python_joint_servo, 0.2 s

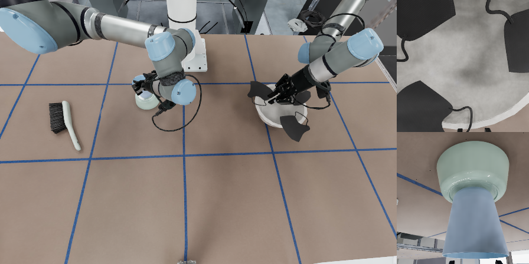R joints 29 -31 74 -158 121 -7, 302 -183 150, -62 -60 -50, 70 -72 0, 50. L joints -50 -93 -101 -136 -139 -148, 408 366 141, -8 -41 -91, 98 -18 0, 29. Camera 803 5 703, -41 7 -91, 6 100 5
right.servo_j([0.509, -0.542, 1.289, -2.752, 2.104, -0.117])
right.gripper.move(0.050)
left.servo_j([-0.870, -1.631, -1.760, -2.368, -2.422, -2.576])
left.gripper.move(0.029)

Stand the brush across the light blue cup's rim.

right.servo_j([0.521, -0.538, 1.330, -2.801, 2.099, -0.127])
left.gripper.move(0.030)
